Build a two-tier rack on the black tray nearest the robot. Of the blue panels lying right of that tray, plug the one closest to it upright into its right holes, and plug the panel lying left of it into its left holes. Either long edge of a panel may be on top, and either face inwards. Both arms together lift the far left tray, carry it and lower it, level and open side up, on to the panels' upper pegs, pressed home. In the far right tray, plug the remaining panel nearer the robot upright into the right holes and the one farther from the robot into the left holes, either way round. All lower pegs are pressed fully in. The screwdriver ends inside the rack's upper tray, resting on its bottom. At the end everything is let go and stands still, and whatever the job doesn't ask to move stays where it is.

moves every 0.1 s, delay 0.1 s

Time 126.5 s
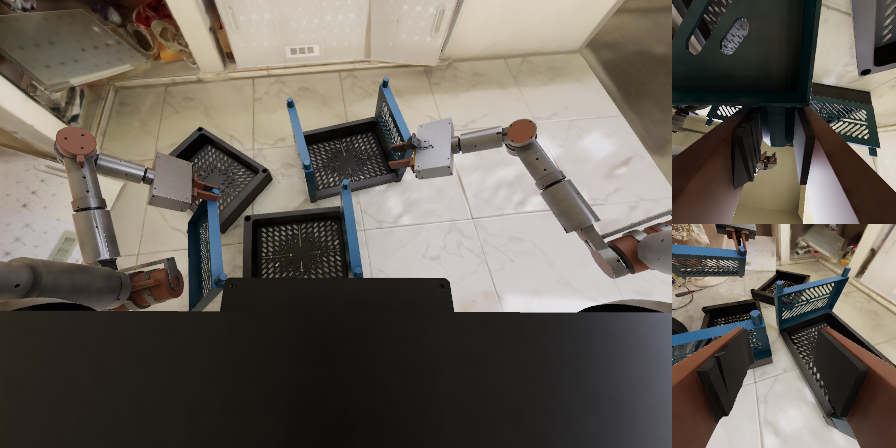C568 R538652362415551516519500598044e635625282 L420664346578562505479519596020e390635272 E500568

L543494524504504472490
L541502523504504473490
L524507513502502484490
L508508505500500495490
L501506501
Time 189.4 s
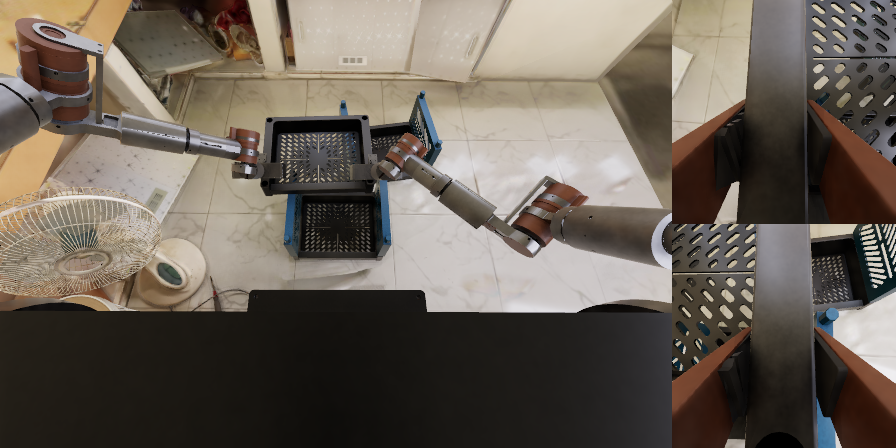C568 R527701374495585552600503505032e595630294 L440700375493585553600505505031e390584331 E500568

R519497454500501499490 L519501457
R519498453500501498490 L518501457500502499490
R519497454 L519500457
R518497454500501499490 L519500457499502499490e506518491
R519497454 L520501457e506521489
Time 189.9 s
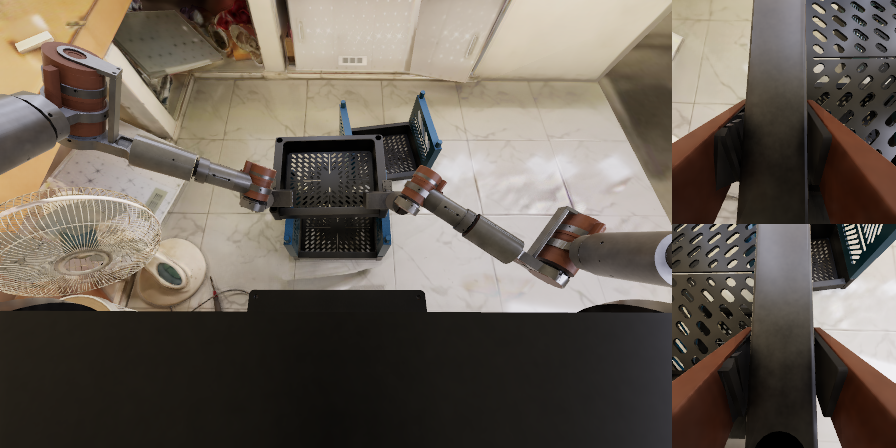C568 R537699350498585552600501503032e608637281 L450701353496585553600503503031e393591328 E500568

R516501460500500499490 L516505462500501499490
R513505467 L514508468
R507509481 L506510483
R502511494 L502511495
R500508499 L499508500
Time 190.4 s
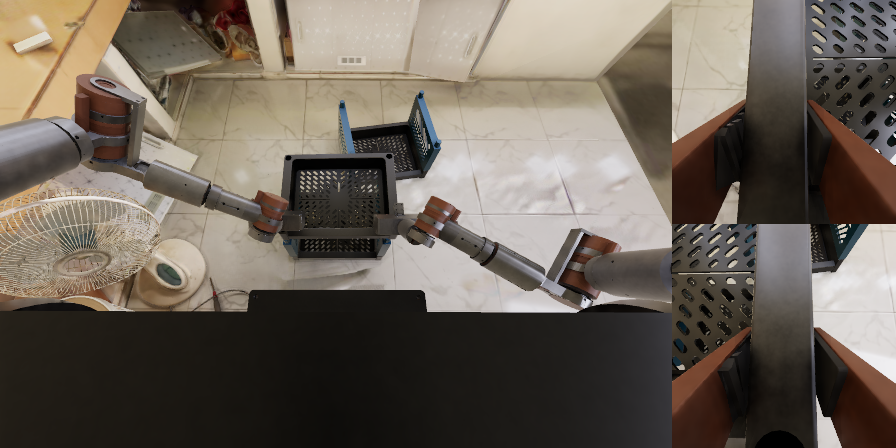C568 R542702337499585552600500502032e616640272 L456705340498585553600501502030e397598324 E500568

R500504499 L499505499
L499502499e496504497
Le495503498
hold
hold
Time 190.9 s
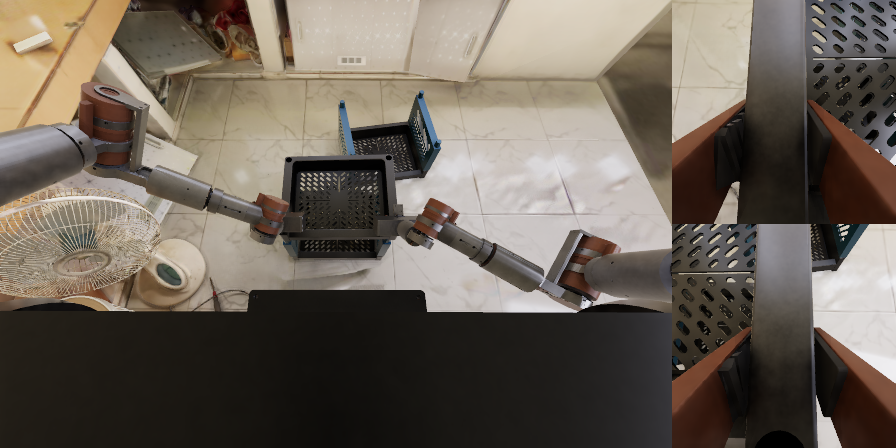C568 R542703337499585552600500502032e616640272 L456706340498585553600501502030e396600322 E500568

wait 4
R499500500 L498500501
R498500500 L496501500
R496501499 L495501500
R495502499 L495502499
R497501500 L496501499
R498500500 L497500500
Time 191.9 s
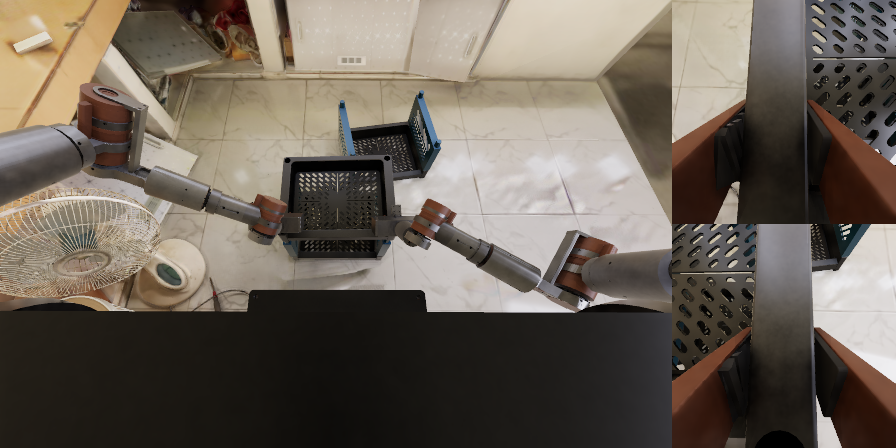C568 R541704337499585552600500502032e614640271 L454707340498585553600501503030e396601322 E500568

L498500500
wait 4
R500501499 L499501500
R501502499 L499502500
L499502500
R500501499 L499501500
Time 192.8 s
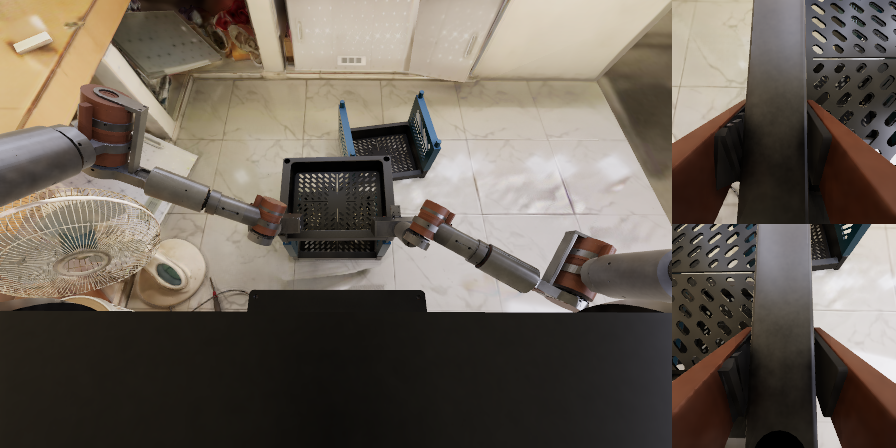C568 R541704337499585552600500502032e614640271 L454707340498585553600501502030e396601322 E500568

hold
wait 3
R500500500 L499501500
R500501500 L499502500
L499502500
R500501500 L499502500
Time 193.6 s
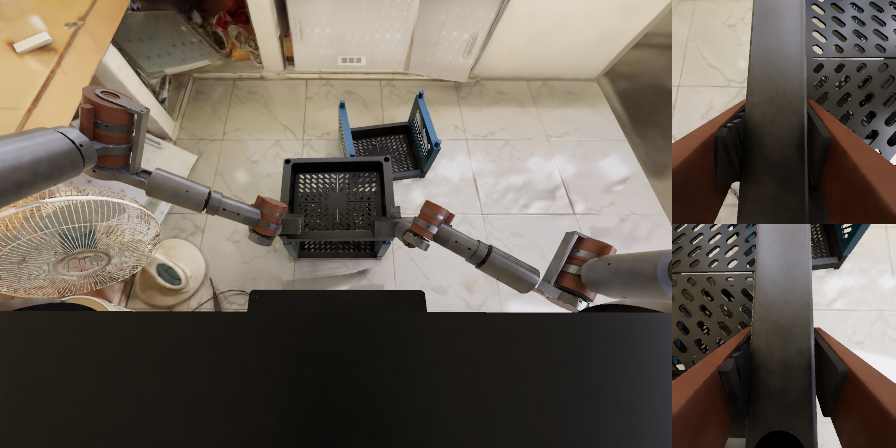C568 R541705337499585552600500502032e614640271 L454708340498585553600501502030e396602322 E500568

R500502500 L499502500
R500502500 L498502500
R500500500 L500500500
R500500500 L500500500
L499499500
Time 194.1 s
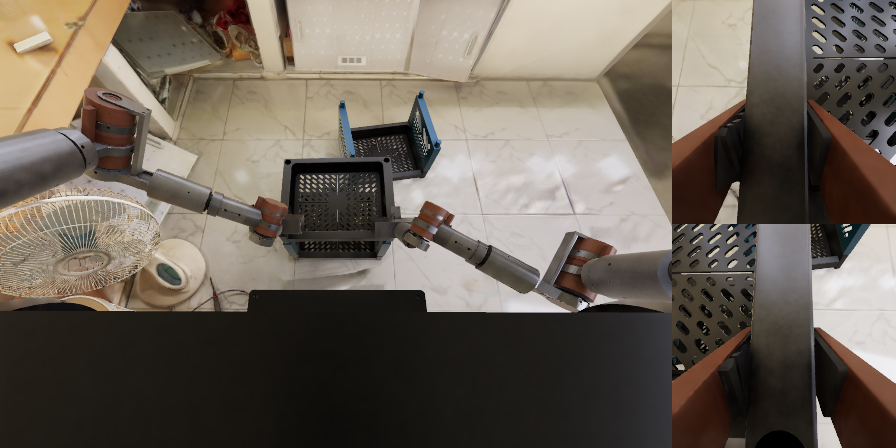C568 R541706337499585552600500502032e614640271 L454709340498585553600501502030e396602321 E500568

L499498500
L499498499
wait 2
R500500500 L499501500
R500501500 L500502501
R499501500 L499502501
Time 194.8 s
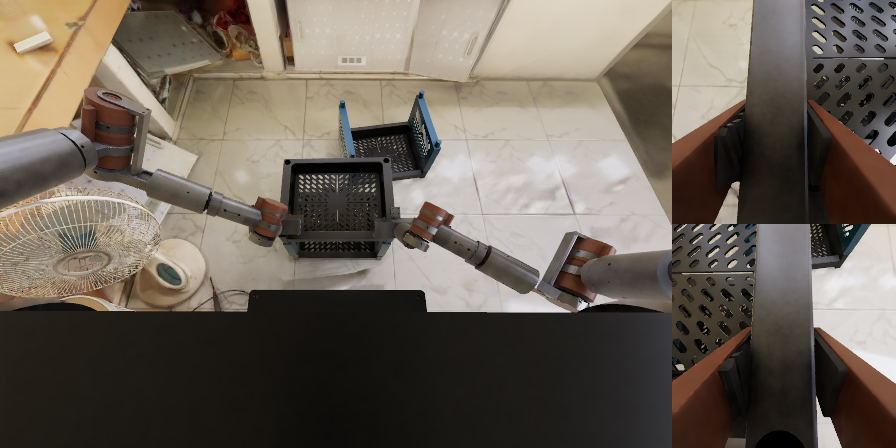C568 R541706337499585552600500502032e614640271 L454709339497585553600502502030e396602321 E500568

R500500500 L500500500
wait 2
L499498500
L500498499
L500499499
R500501500 L499500500
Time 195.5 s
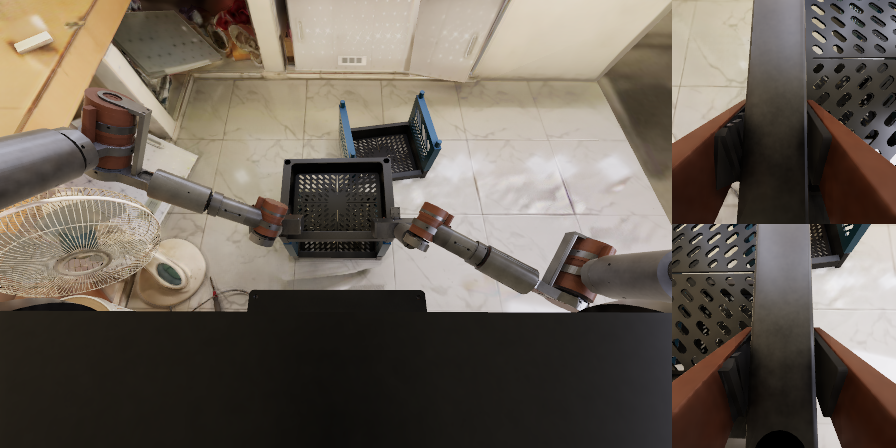C568 R541706337499585552600500502032e614640271 L454709339497585553600502502030e396602321 E500568

L499501501
R499501500 L500502501
L500502500
L500500500
L500500500
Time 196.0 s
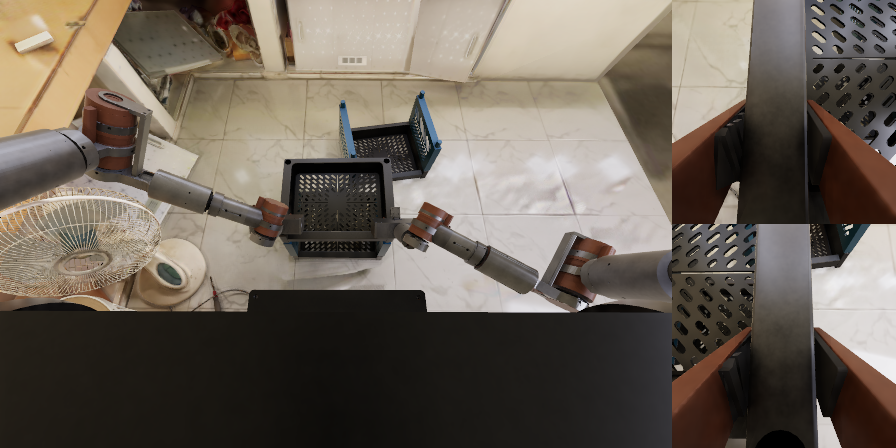C568 R541707337499585552600500502032e614640271 L454709340497584554600502502030e396602321 E500568

L500500499
L500498499
L499498499
L499499500
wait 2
R501501501 L501499501
R501502502 L501499502
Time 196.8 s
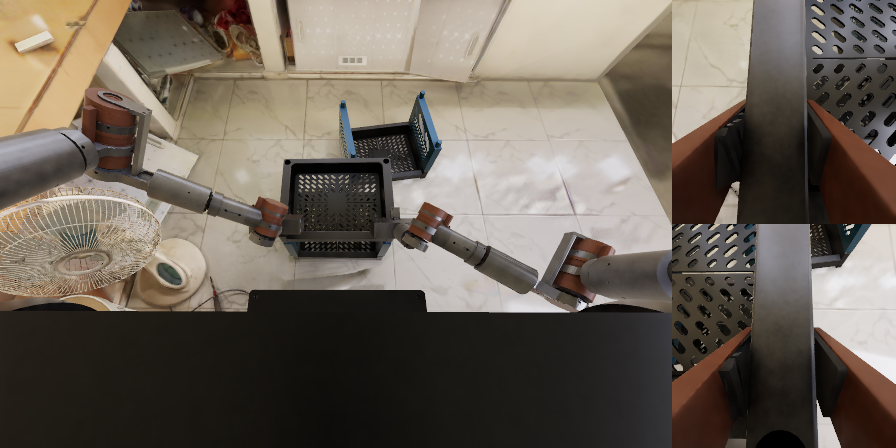C568 R541707337499585552600500502032e614640271 L454709340497585553600502502030e396602321 E500568

R501502502500501501490 L501500503500501501490
L501500502
hold
hold
hold
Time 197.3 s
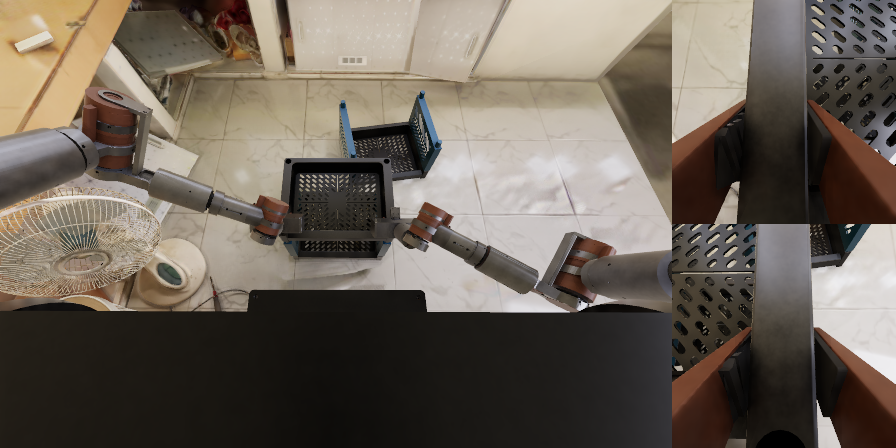C568 R541708337499585552600501501032e614640270 L454709340497585553600503502030e397602322 E500568

hold
R501501500
R501502500
R500502500500500501490 L500499500500500501490
R500503500
R501503500
R501502500500500501490 L501500500500500501490
R500500500500500500490 L500500500500500500490
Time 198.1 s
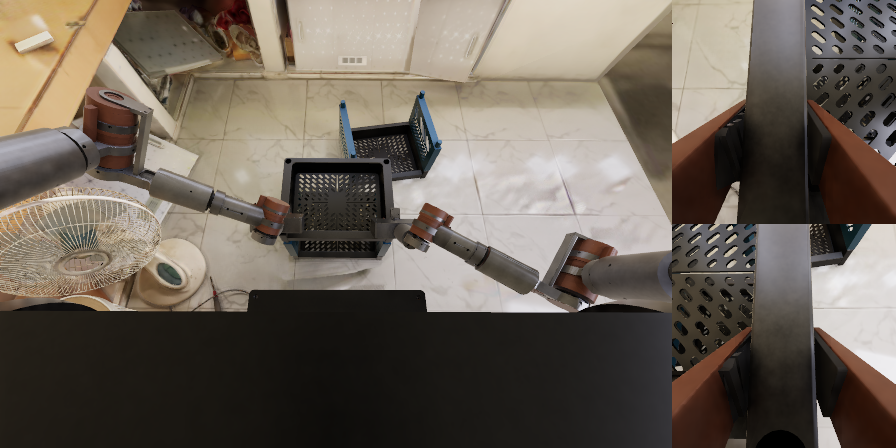C568 R541709338497585553600502501032e615640270 L454709341496584554600504502030e397602322 E500568

R500500500
hold
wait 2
R499497500
R499494500500500499490 L499500499500500499490
R499496500
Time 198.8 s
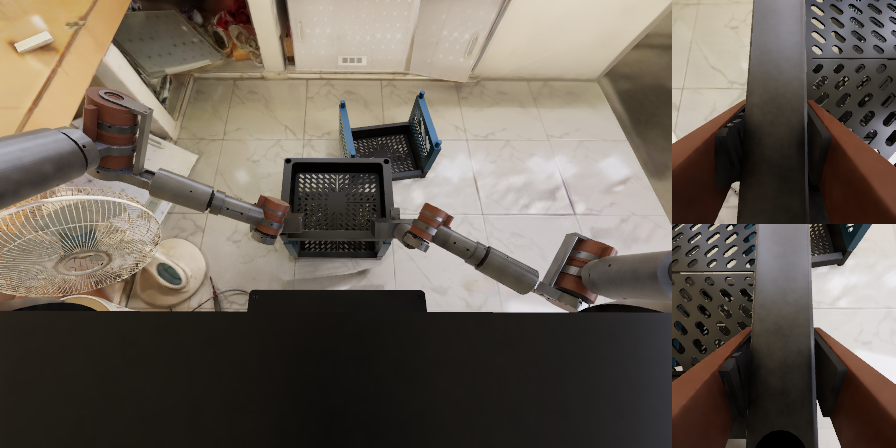C568 R541708337498585552600501501031e614640270 L454709340497585553600503502030e397602322 E500568

R499498501
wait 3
R499500501 L499499500
R498500501 L498499500
hold
hold
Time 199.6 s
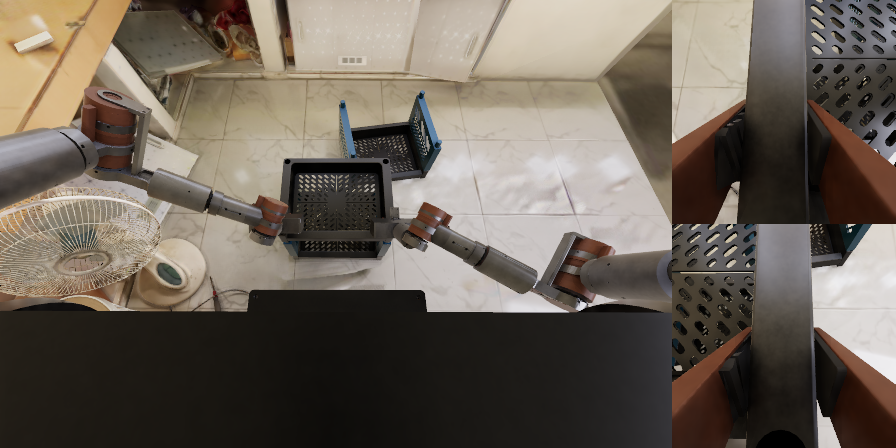C568 R540708337498585552600501501031e614640271 L454709340497585553600503502030e396602322 E500568

hold
hold
R501500500 L501500501
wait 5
R500501500
R500502500500499501490 L501499500
R501502500 L501499500500499501490
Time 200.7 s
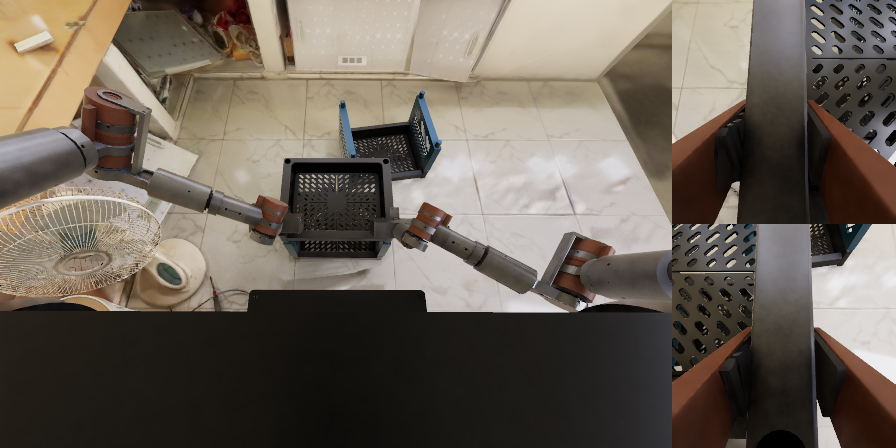C568 R540709337498585552600502501031e614640271 L454709341496584553600503502030e397602322 E500568

R501503500
R500503500500500501490
R500500500500500500490
R500500500
hold
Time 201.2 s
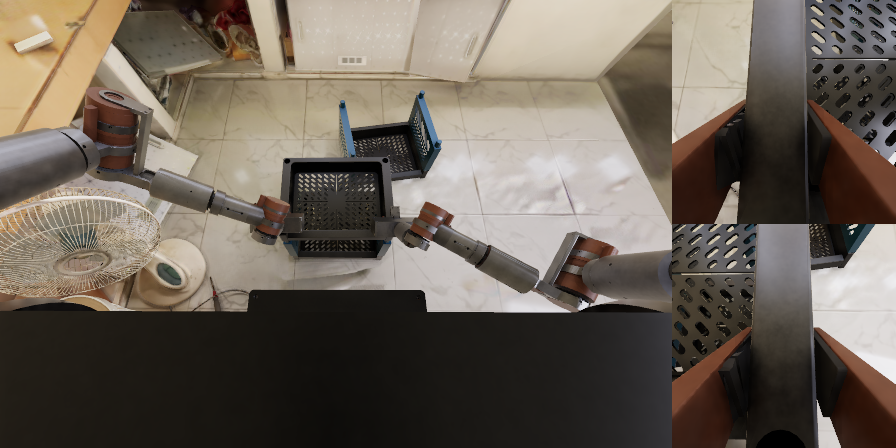C568 R541709339497585553600502502031e615640271 L454709341495584553600503503030e397602321 E500568

hold
hold
R500497500 L500500500500500499490
R500494500500500499490 L500500501
R501497500 L501500501
R501499500 L502500501
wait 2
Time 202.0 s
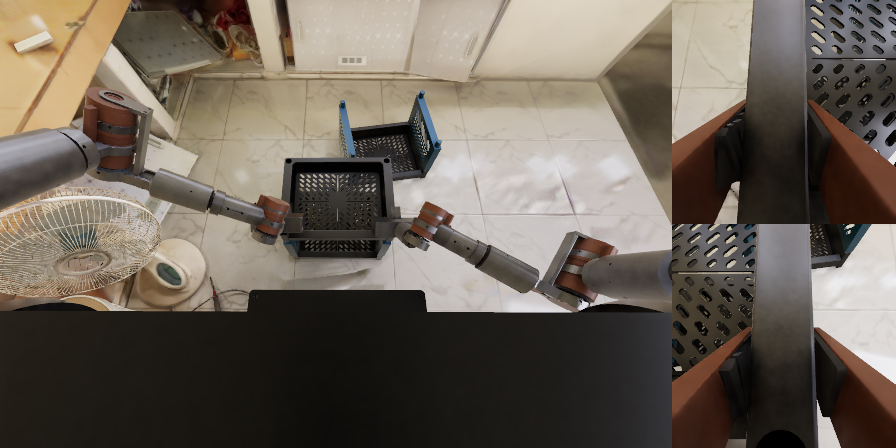C568 R542708338499585552600501502031e615640271 L455709341497585553600503502030e397602321 E500568

hold
hold
R499500499500501500490 L498499500500500499490
R498500498 L497499500
R498500498 L498500500
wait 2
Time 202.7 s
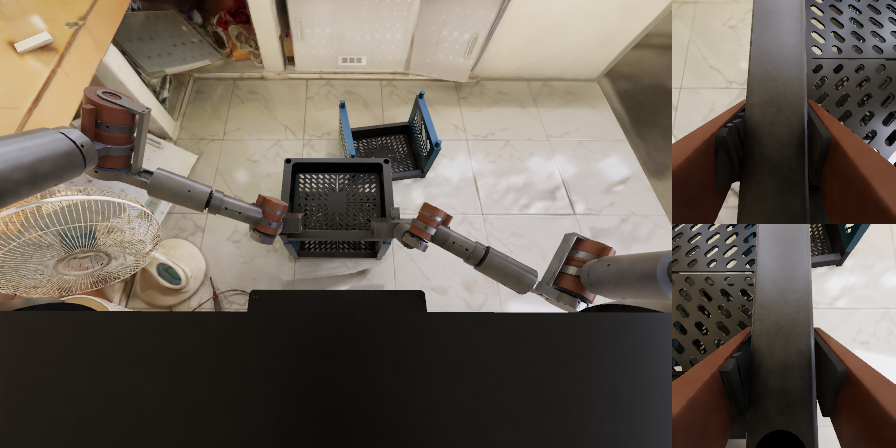C568 R541708337499585552600501501031e614640270 L454709341497585553600503502030e396602322 E500568

hold
R500501500
R500502500 L500499500500500501490
R501502500500500501490
R501502501
R501503500
R500503500500500501490
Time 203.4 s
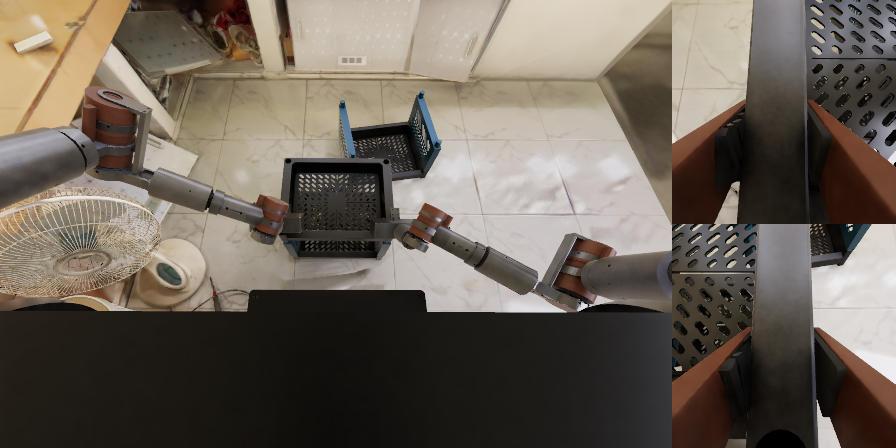C568 R541709337498585553600502501031e614640270 L454709341496585553600504501030e397602322 E500568

R500503500 L501500500500500501490
R501503500
R500502499500500501490 L501499500500499501490
R501502500
hold
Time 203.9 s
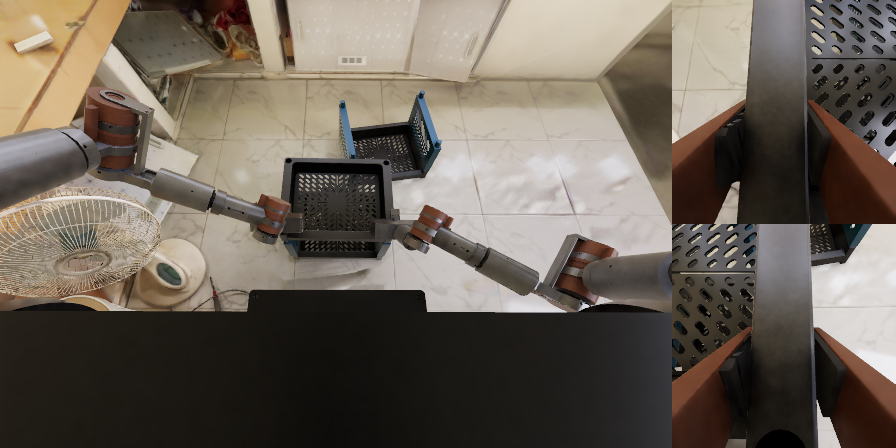C568 R541711337496585553600504501031e615640270 L454709341495584553600506501030e398602322 E500568

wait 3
R500500500 L500501500
R500501499 L500502500
R500500500 L500500500
L500500500
hold
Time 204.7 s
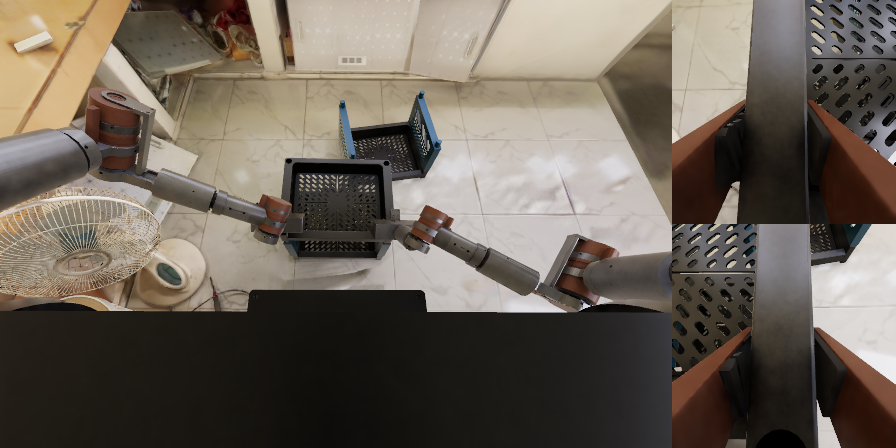C568 R541711337496585553600504501031e615640270 L454709341494584553600506502030e398602321 E500568

L500499500
L500498500
hold
R501500500 L500499499
L501500499
R501500500
hold
hold
hold
hold
hold
R501500499 L501499499
R502499499 L502499499
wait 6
L500501500
L500502500
R500500500500500499490 L500502500500500499490
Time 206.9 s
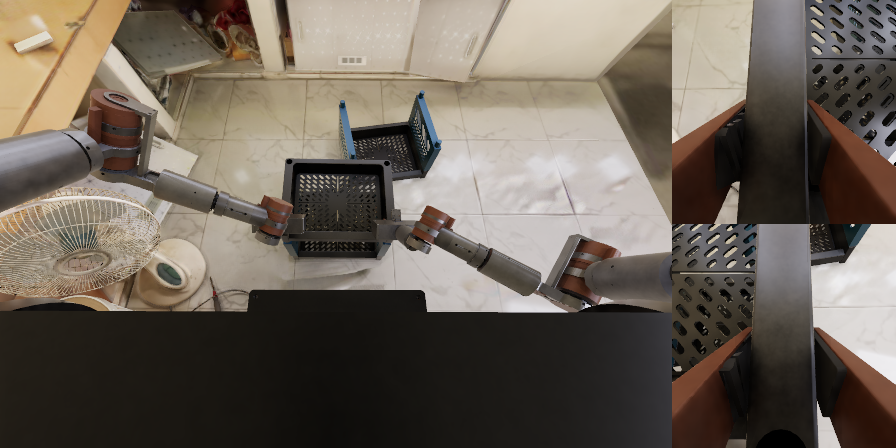C568 R542711337496585553600503501031e616640269 L455709340494585553600505502030e399602321 E500568

L500502500
L499503500
R500499500500500499490 L500502500500500499490
L500502500
L499503500
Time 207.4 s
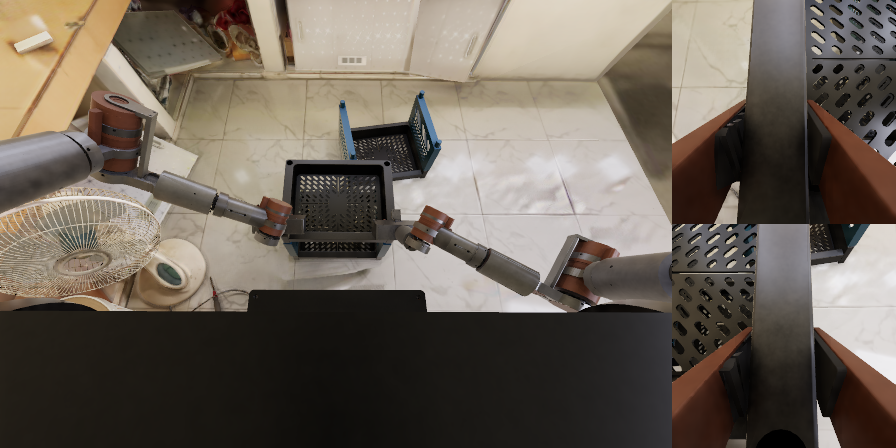C568 R542711337498585552600502501031e615640269 L455710340496585553600504502030e398603321 E500568

R500500501500500499490 L499503500500500499490
L499502500
hold
hold
hold
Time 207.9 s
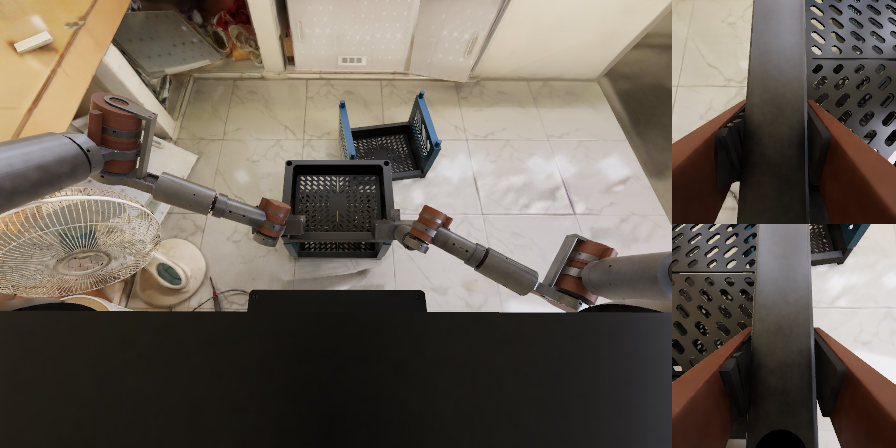C568 R542711337498585552600501502031e615640270 L455711340496585553600503502030e398603320 E500568

hold
R500501500 L500501500
R500502500 L500502500
R500502500 L500502500
R500502500 L500502500
R500502500 L500503500
R500503499 L499503500
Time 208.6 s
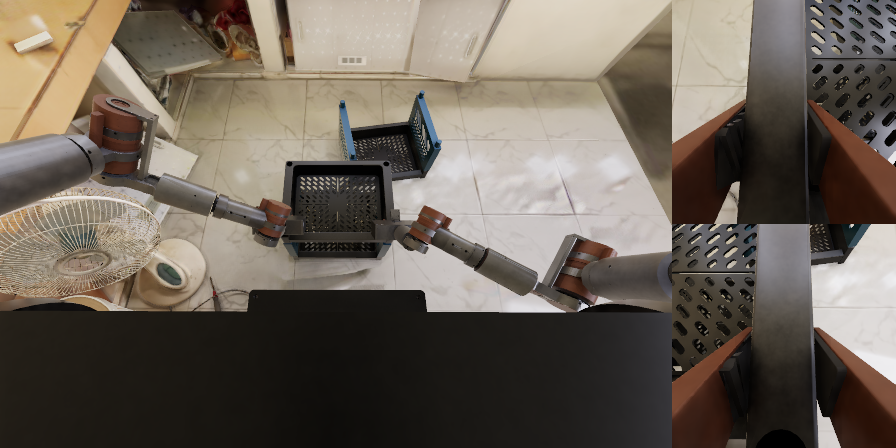C568 R542712337498585552600501502031e614640270 L455713340497585553600503502030e398604320 E500568

R500503499 L500502500
R500503500 L500502500
R501502500 L500502500
R501502500 L500502500
R500502500 L500503500
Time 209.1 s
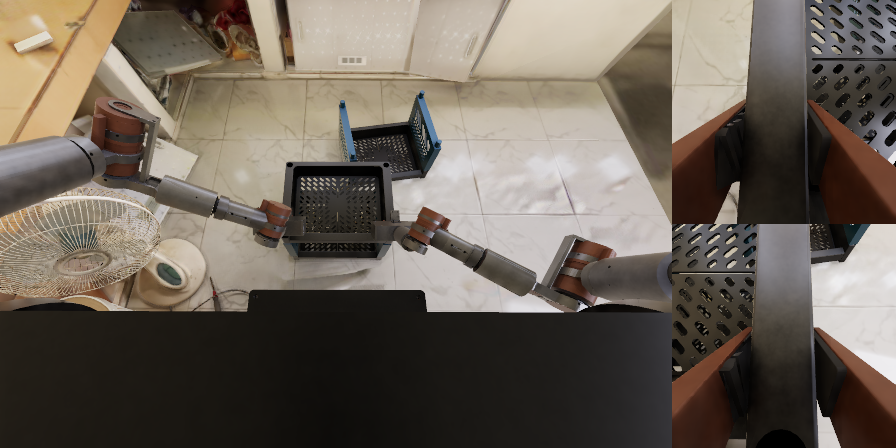C568 R542714337498585552600501502031e614640269 L455714340496585553600503502030e398605319 E500568

R500502500 L499503500
R500503500 L499502500
R500503500 L500502500
R500502500 L500503500
R500502499 L500502500
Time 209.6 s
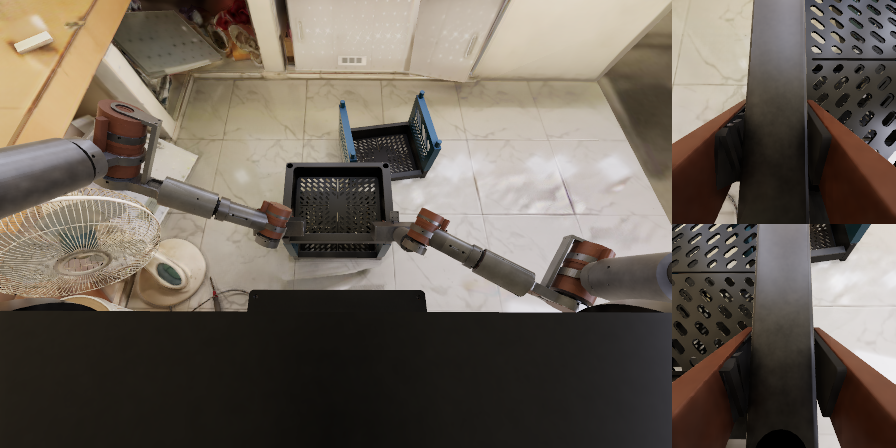C568 R542715337498585552600501502031e614640269 L455715340497585553600503502030e399606319 E500568

R500502500 L500502499
R500502500 L500502500
R500502500 L500502500
R500500500 L500500500
R500500500 L500500500
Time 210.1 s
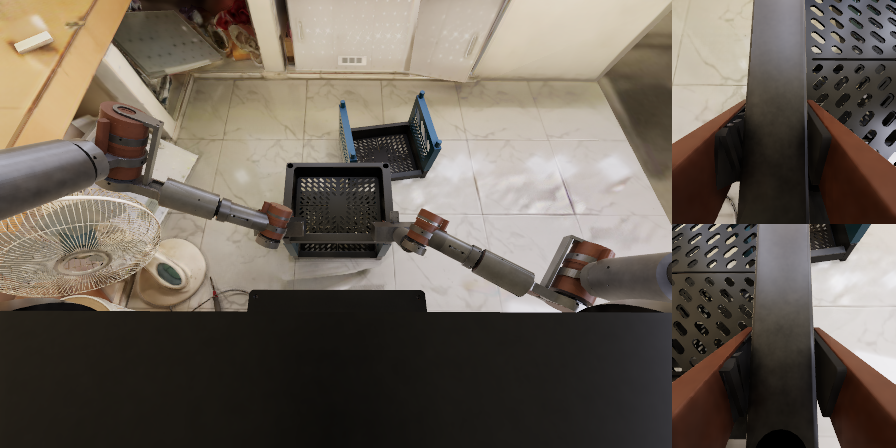C568 R542716338498585553600501502031e614640269 L455716340496584554600503502030e399606318 E500568

L500500499
L500498499
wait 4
R500500500500500500519 L500500500500500500519
R500500500500500500519 L500500500500500500519
R500500500500500500513 L500500500500500500513
hold
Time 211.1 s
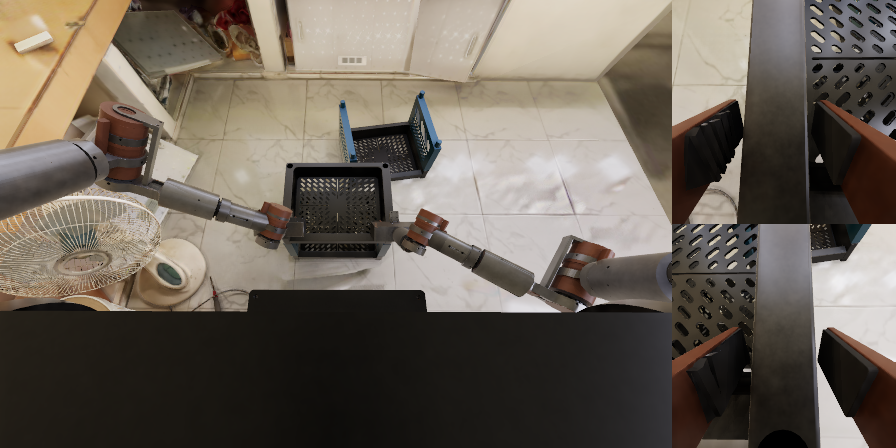C568 R541716338498585553600502501050e614640269 L455716340496584553600503502049e399605319 E500568

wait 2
R500493500 L500493500
R500487500 L500487500
R500477500 L500477501
R500469500 L500469501
R500464497 L501464498
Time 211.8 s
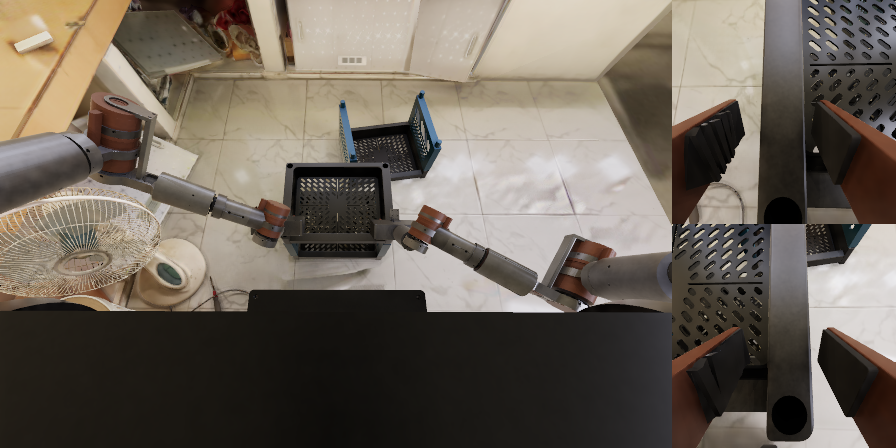C568 R541707337497585553600502501050e615640270 L454708339496585553600504501049e397602321 E500568

R501462494 L502462495
R500472495 L502471495
R500482497 L501482497
R500492498 L500492499
R500498500 L501497500e496503498
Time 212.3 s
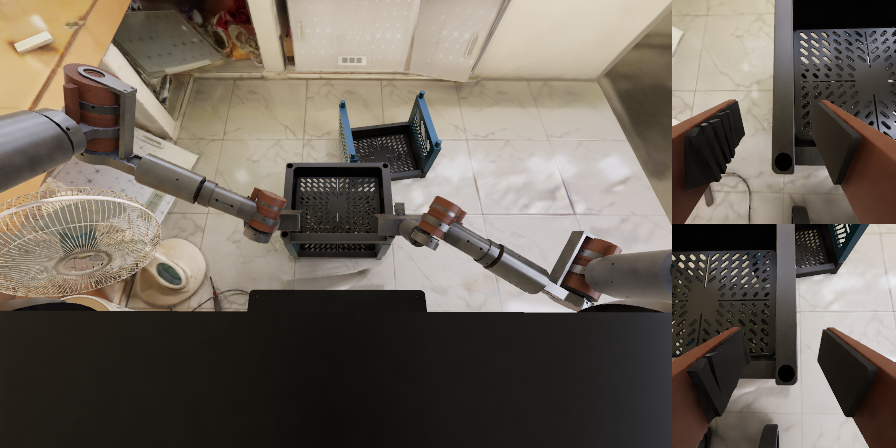C568 R541694335497585553600503501050e616640271 L455695337496585553600504501049e396595326 E500568

Le496504498
hold
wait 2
B500495498
B500490496
B499485494
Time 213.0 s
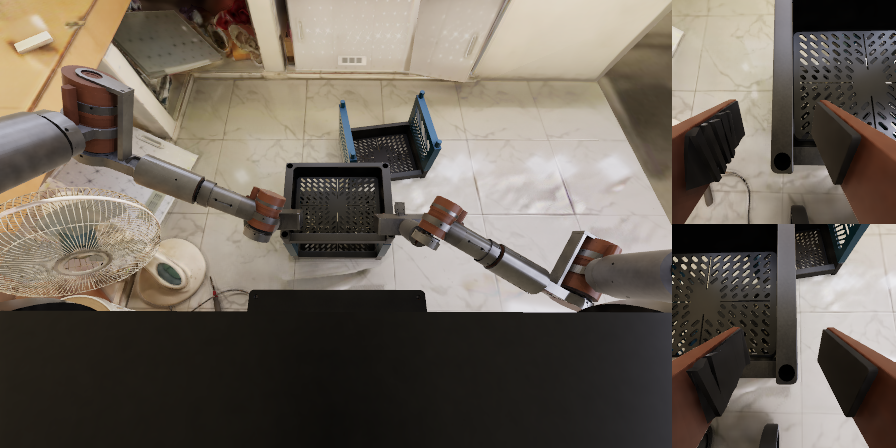C568 R541694335497585553600503501050e617640271 L455695338496584553600503501049e396596326 E500568

B499482493
B499481492
B499481491
B499481491
B499481491
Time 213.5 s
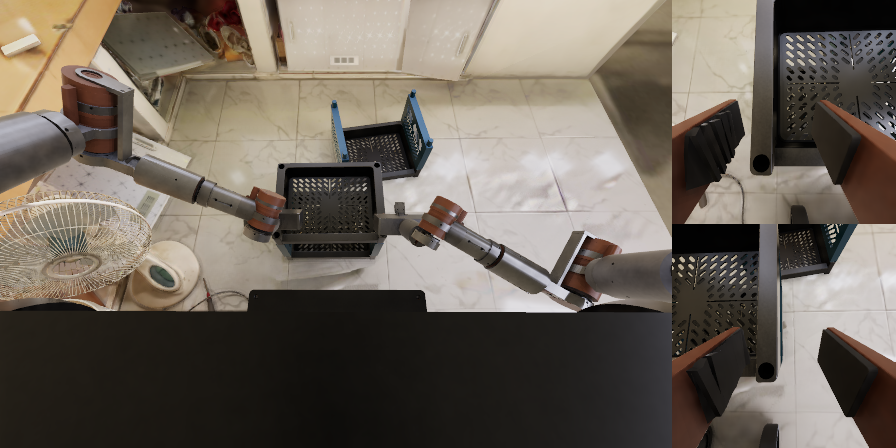C567 R545693332499585553600503499050e618639267 L459694338498584553600503499049e399595327 E500568

B499481491
B499481491
B499481491
B499481491
B499481491
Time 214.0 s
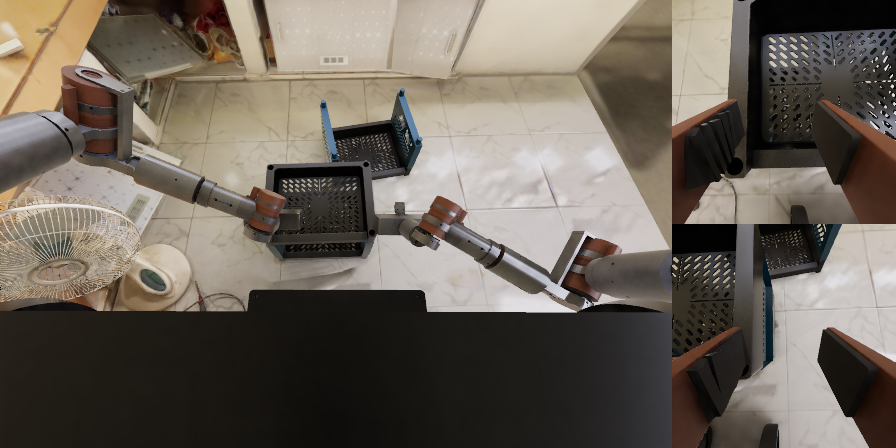C568 R542693330498585553600503500050e616639266 L456694335497584553600503500049e396595323 E500568

B499481492
B499481492
B499481491
B499481491
B499481491
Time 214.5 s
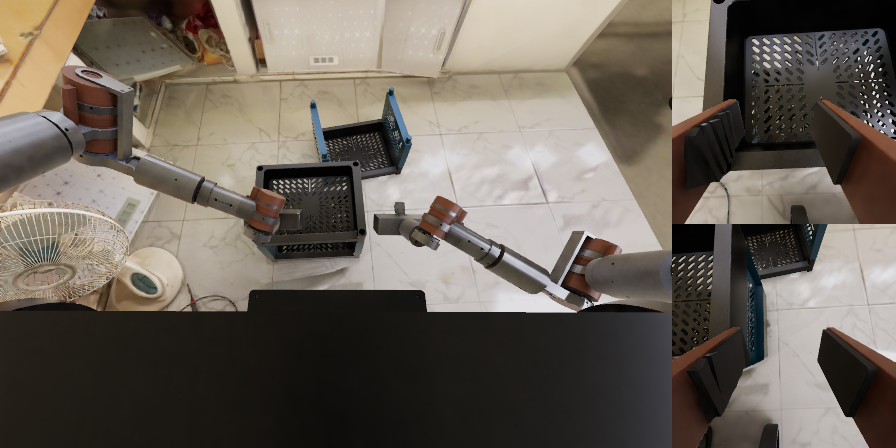C568 R546692333498585553600503499050e619638267 L460693338498584553600503499049e399594327 E500568

B499481491
B499481491
B499481491
B499481491
B499481491
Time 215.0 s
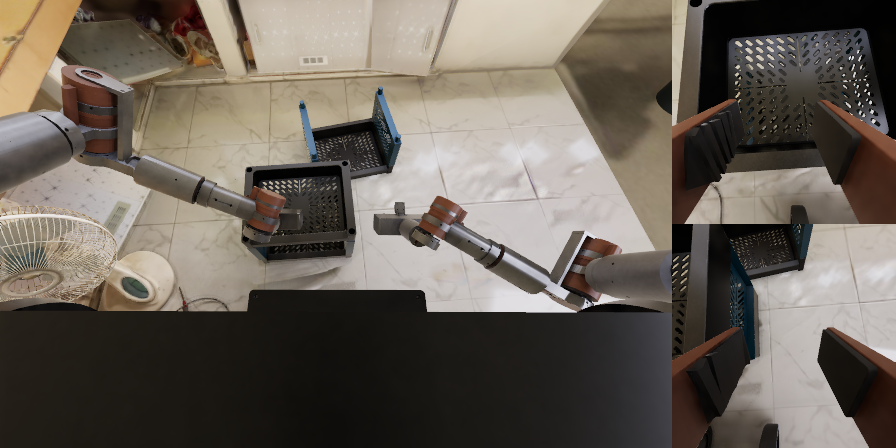C568 R545694331498585553600503499050e619639266 L459694336497584553600503499049e399595324 E500568

B499481492
B499481492
B499481491
B499482491
B499482491
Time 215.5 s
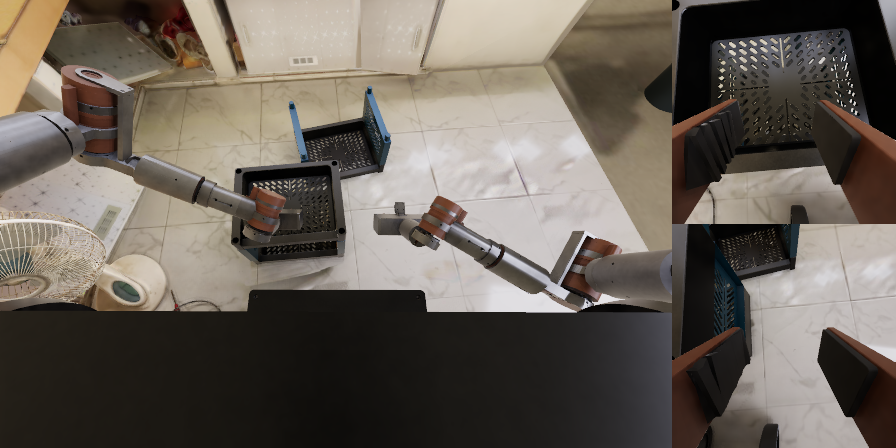C569 R546689329498585553600503500050e620635264 L460690334497584553600503500049e399591322 E500568

B499481491
B499481492
B499481492
B499481491
B499481491
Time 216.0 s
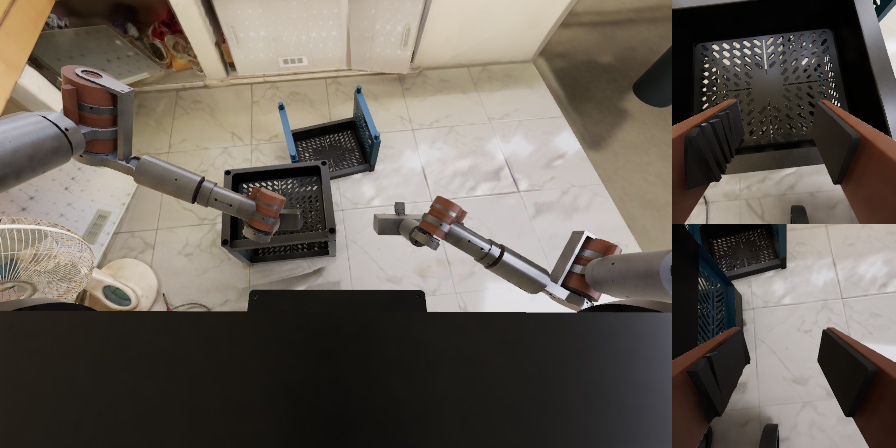C568 R544693332498585553600503499050e618639267 L458694337497584553600503499049e398595325 E500568

B499481491
B499486494
B499491496
hold
hold
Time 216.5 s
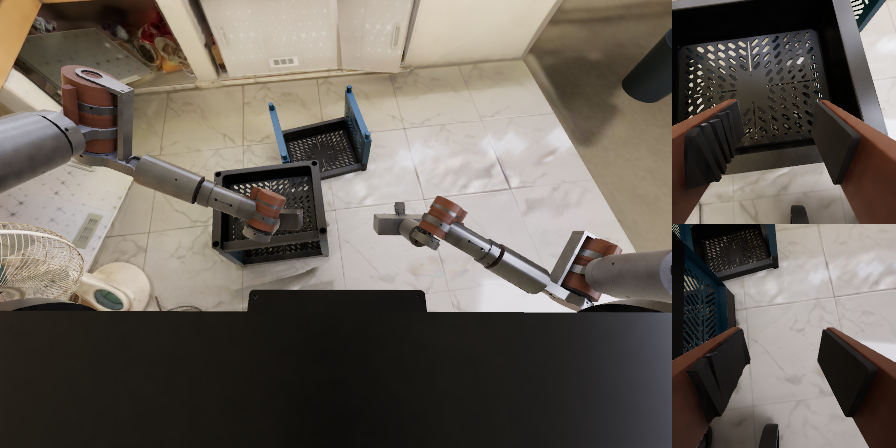C568 R543691334498585553600503500050e617637269 L457692338497584553600503500049e396593327 E500568

hold
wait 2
L491501494499499500500
L481502487498498499500
L466504476496496498500
L454506469495495498500
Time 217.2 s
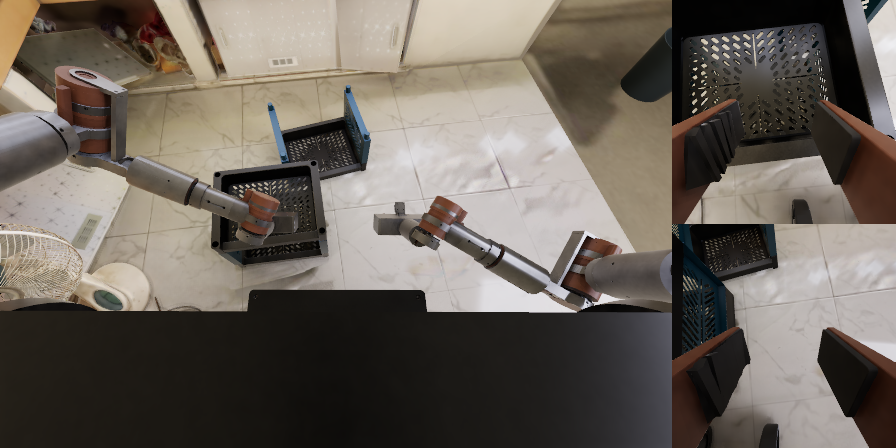C568 R543690335497585553600503501050e618636272 L450692333496586551600502505049e390593325 E500568

L450507466494495499500
L449507464494495499500
L449506464494494498500e455503488
L448507464494494499500e455501487
L449507464494494499500
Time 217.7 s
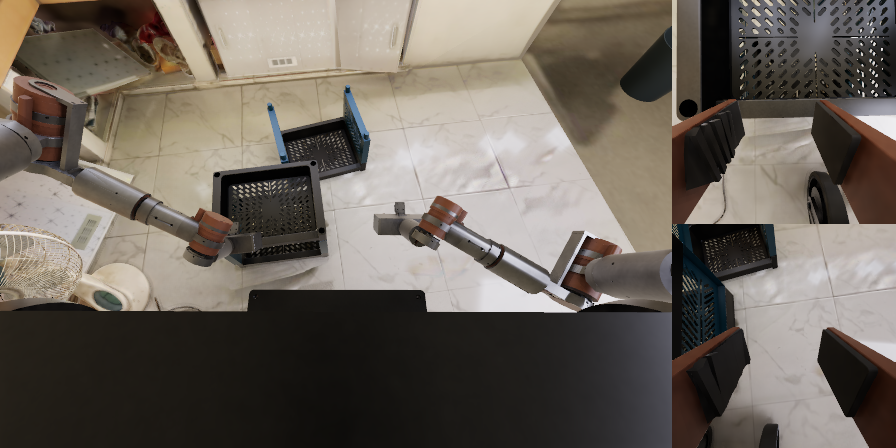C568 R543690335497585553600503501050e618636272 L424695314494591541599500515049e369593321 E500568

L449507464494495498500
L448510465494495498500
L448514465493494499500
L449520467493494499500
L451524469494494499500
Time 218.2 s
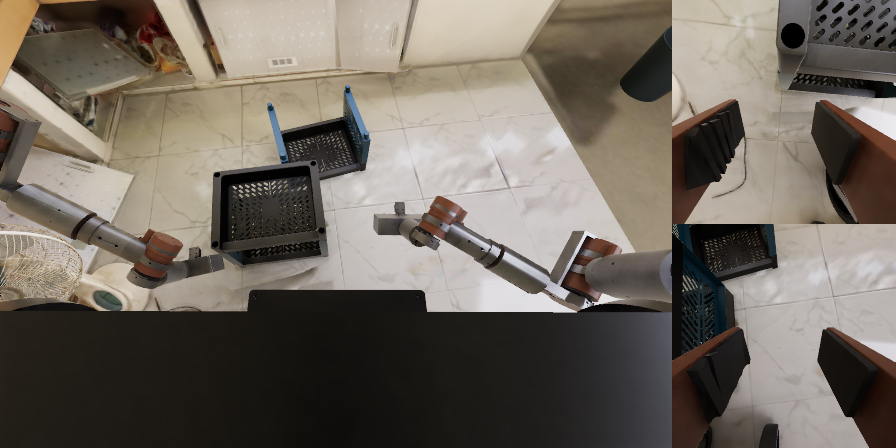C568 R543690335497585553600503501050e618636272 L399702295495596529597497525049e349591312 E500568

L451528471494494499495
L453532472494495499495
L452534473494495499500e482501483
L454534472494494499500
L454534473494495499500
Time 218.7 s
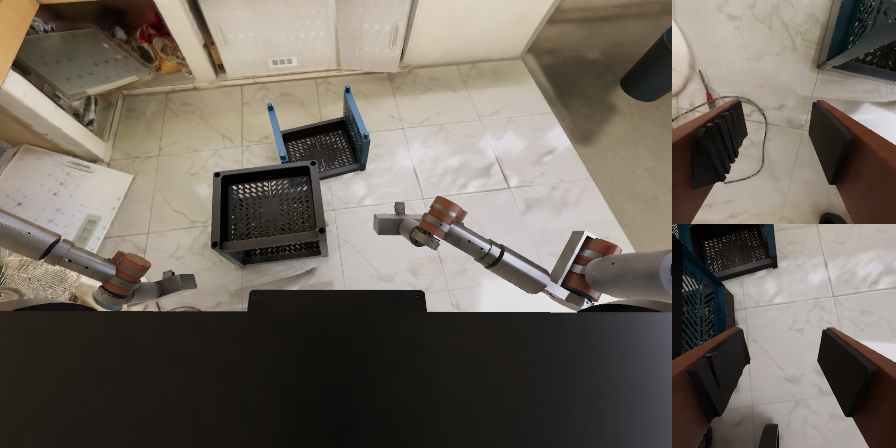C568 R543690335497585553600503501050e618636272 L375719281496598518594497535045e336592302 E500568

L455534473494495499500
L454534473495494499500
L454534472494494499500
L455534472494495499500
L456533474494495499500
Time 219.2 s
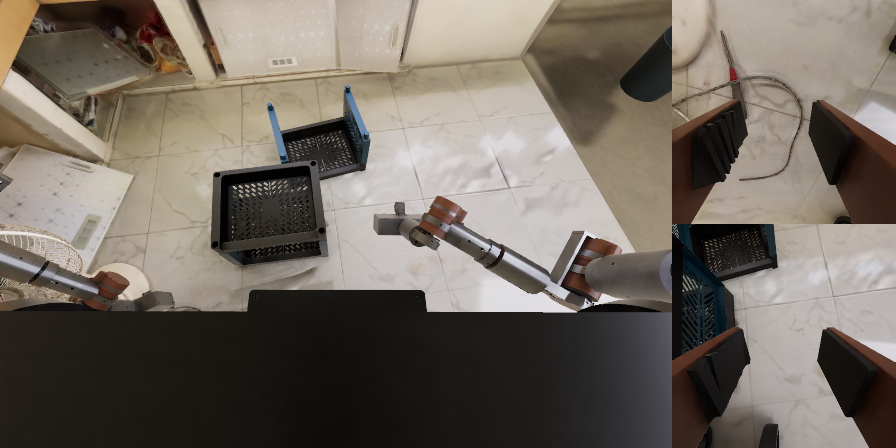C568 R543690335497585553600503501050e618636272 L352738266498600507590498544045e331596291 E500568

L462528476495496499500
L468524480496496499500
L479516486497497499500
L486509492
L495504497
